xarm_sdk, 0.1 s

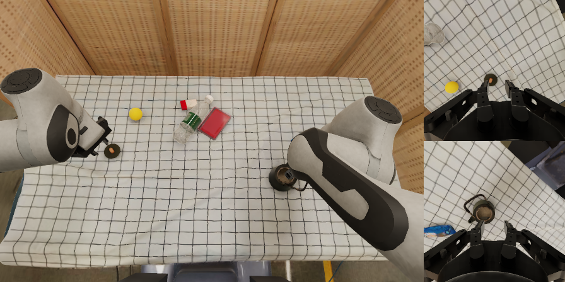R 413 -247 175, -8 14 -99, -57 81 16, 43. L 470 351 178, 0 1 -100, -84 54 0, 34. Camera 218 11 858, 38 -1 -92, 3 -100 2
right.set_servo_cartesian([413.3, -246.6, 175.5, 170.8, 1.0, -145.2])
right.set_gripper_position(428)
left.set_servo_cartesian([470.4, 351.1, 177.7, 179.9, 0.4, -123.0])
left.set_gripper_position(342)

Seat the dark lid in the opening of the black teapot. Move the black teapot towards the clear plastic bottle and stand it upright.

right.set_servo_cartesian([420.5, -243.4, 150.0, 169.8, 1.0, -154.2])
right.set_gripper_position(429)
left.set_servo_cartesian([491.0, 362.6, 151.0, 179.8, 0.3, -128.4])
left.set_gripper_position(339)
